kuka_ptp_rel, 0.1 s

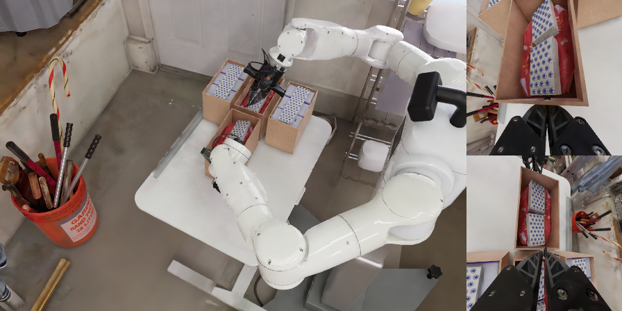R joints -26 -43 34 -97 -5 35 74, 510 -108 194, 32 37 -87, 93 2 35, 0. L joints 10 -42 6 -93 -28 26 -38, 510 100 107, 33 -40 -85, -93 -1 -36, 0. Camera 144 737 1211, 26 -51 -82, -89 -45 0

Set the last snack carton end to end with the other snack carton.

R: PTP_REL {A1 0.05, A2 0.00, A3 0.05, A4 0.12, A5 0.15, A6 -0.41, A7 0.05}
L: PTP_REL {A1 -0.09, A2 0.22, A3 0.02, A4 -0.01, A5 0.07, A6 -0.13, A7 -0.13}
